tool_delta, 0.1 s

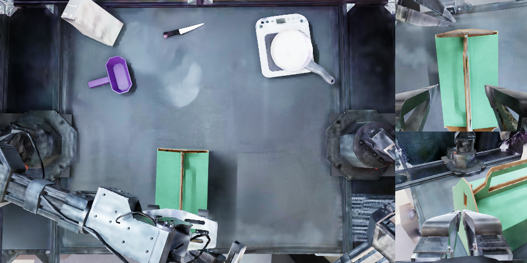R -19 669 -250, -83 37 41, 45 2 89, 0. L -37 588 -150, 6 99 -13, -99 8 9, 59. Camera 852, -1 100 4, 100 1 0

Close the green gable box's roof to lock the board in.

R500500500500500500500 L484502504496493496501
